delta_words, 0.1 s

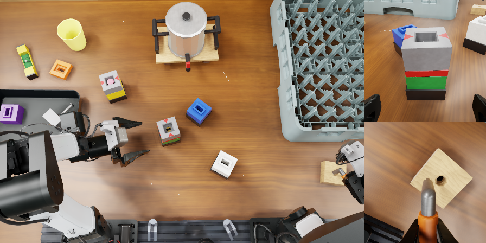R 421 799 93, -8 99 12, 87 1 49, 15. L -121 831 217, 93 24 27, 27 1 -96, 81. Camera 898, -1 95 30, 100 1 0

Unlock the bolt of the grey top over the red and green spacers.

R right 15 down 14 near 1 tipaway 2 cw 7 tipleft 1 close 15 L tipaway 0 open 1
